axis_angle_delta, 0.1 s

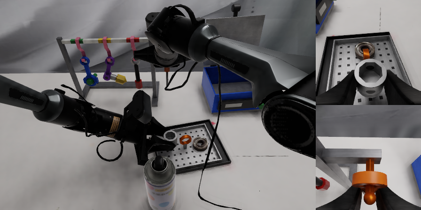R 540 -17 161, 68 -1 -74, -4 -100 -1, 15. L 345 -13 58, 9 -86 -49, -100 -10 -1, 34. Camera 16 -12 480, 73 4 -68, 1 -100 -5

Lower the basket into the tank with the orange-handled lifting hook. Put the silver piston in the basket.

right position: -0.3 0.0 -0.2; rotation: -0.68 0.67 0.29 0.4; gripper: 0.5
left position: -0.1 -0.1 -1.7; rotation: 0.11 0.89 -0.44 0.8; gripper: 2.3
